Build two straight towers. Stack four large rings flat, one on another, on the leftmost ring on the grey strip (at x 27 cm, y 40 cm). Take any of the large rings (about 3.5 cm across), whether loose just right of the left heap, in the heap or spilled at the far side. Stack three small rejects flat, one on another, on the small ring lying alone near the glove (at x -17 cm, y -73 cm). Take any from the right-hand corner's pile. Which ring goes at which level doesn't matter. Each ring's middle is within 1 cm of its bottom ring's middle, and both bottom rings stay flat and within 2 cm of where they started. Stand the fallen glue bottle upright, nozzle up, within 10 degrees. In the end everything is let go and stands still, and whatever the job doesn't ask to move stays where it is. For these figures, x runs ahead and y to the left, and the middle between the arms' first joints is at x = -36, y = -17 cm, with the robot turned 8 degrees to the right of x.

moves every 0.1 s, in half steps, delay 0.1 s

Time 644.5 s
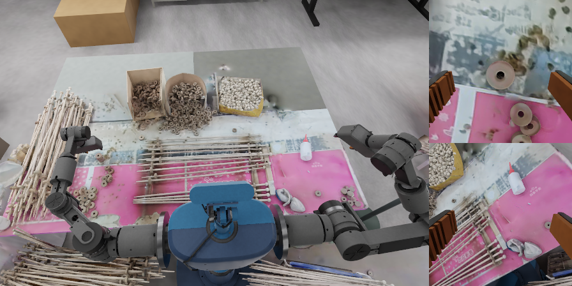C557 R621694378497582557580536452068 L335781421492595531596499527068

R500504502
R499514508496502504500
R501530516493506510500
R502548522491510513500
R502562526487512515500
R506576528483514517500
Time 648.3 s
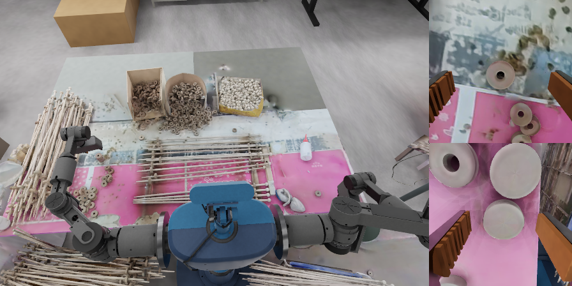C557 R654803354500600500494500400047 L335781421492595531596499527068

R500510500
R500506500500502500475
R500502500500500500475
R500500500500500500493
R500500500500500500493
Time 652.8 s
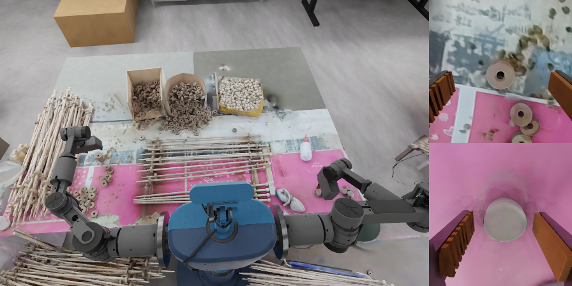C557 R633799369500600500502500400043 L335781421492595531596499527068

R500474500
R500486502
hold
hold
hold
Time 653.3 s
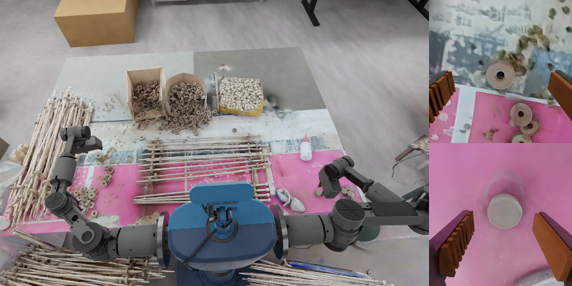C557 R634796369500600500502500400043 L335781421492595531596499527068

R522500504500508498500
R571498511498526498500
R619494514498544500500
R638488510500552500500
R626486501502550500500
R582490496502532500500
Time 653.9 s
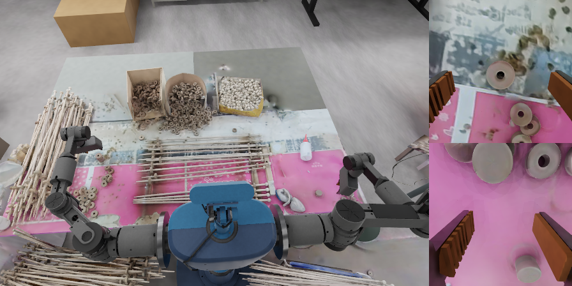C557 R662794371500600499465500406043 L335781421492595531596499527068

R530496498502512500500
R504498500
hold
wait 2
R498512502
R496522502
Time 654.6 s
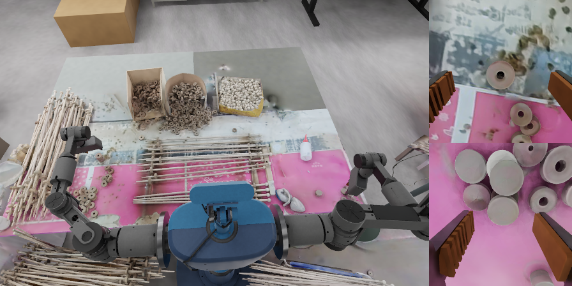C557 R666794371500600500460500408043 L335781421492595531596499527068

R496524502
R498516500
R500514500
R500518500
R500518500
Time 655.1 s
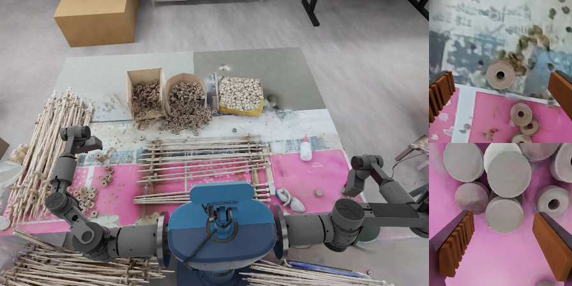C557 R666799371500600500460500408043 L335781421492595531596499527068

R500510500
R500506500
R500508500
R500506500498500500479
R500502500498500500479
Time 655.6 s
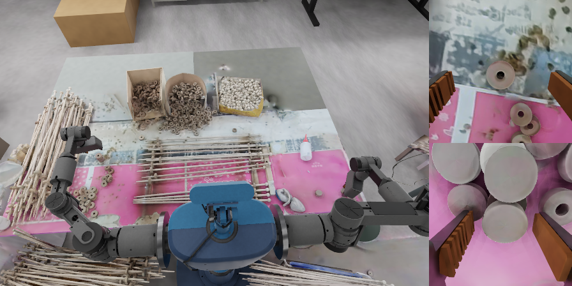C557 R666801372500600500460500408029 L335781421492595531596499527068

R498500500500500500493
R500500500500500500493
R500500500500500500493
R500488500
R500476500
R500472500
R500472500
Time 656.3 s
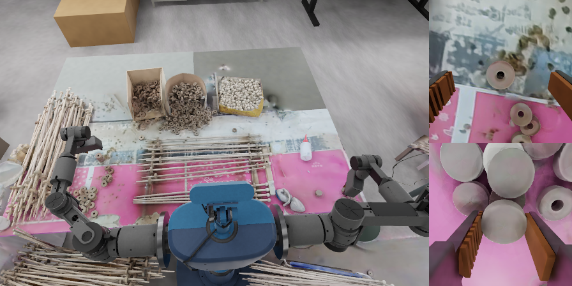C557 R666798371500600499460500408029 L335781421492595531596499527068

R500482500
R500494500
hold
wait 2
R484500503500494500490
R442502504500480500490
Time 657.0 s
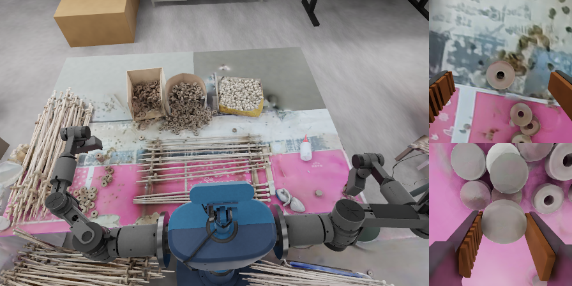C557 R664795371500600499461500408029 L335781421492595531596499527068

R398500501498466500504
R372496495498456500500
R370494489500454500490
R391492484502460500490
R431492487502474502504
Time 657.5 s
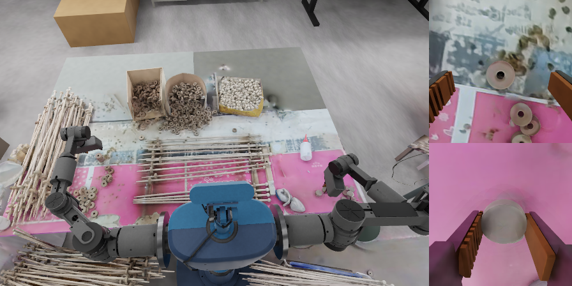C557 R633794370500600499498499400029 L335781421492595531596499527068

R474496494500492500500
R496500500500500500490
hold
R500500500500500500504
hold
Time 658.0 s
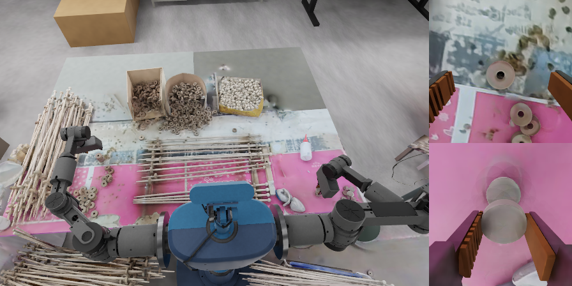C557 R630794369500600499502499400029 L335781421492595531596499527068

R506508500500500500490
R510516501
R508516499500500500504
R506512500
R506512500500498500490
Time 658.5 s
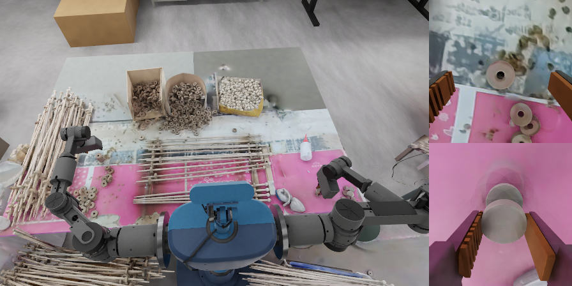C557 R631796369500600500502500400029 L335781421492595531596499527068

R508512501
R506506500500500500504
R502504498
R500506498500500500490
R498504500500500500514
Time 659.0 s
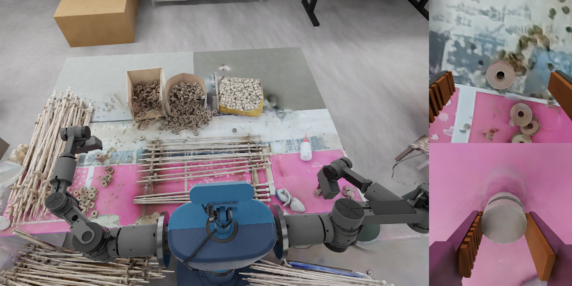C557 R633799369500600500502500400029 L335781421492595531596499527068

R500500500500500500514
hold
hold
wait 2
R500488500
R500476500
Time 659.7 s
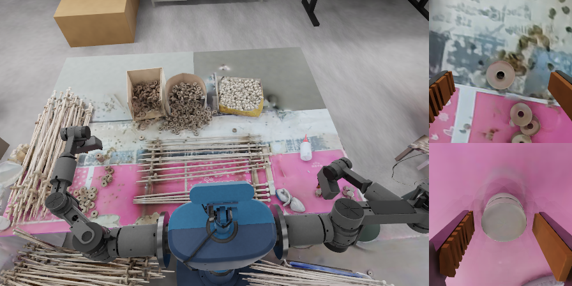C557 R633798369500600500502500400042 L335781421492595531596499527068

R500472502
R500474502
R500486500
hold
hold
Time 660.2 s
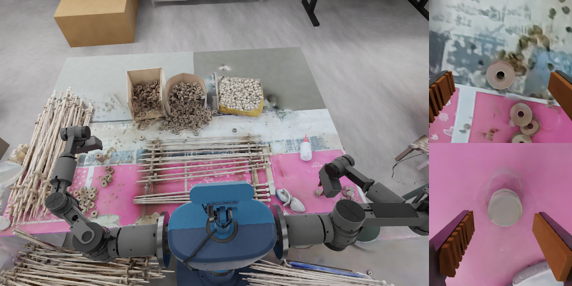C557 R633793369500600500502500400042 L335781421492595531596499527068

hold
R518502503498506500500
R562504508498524500500
R610504508498542500500
R642502500500554498500
R647498490502556498500
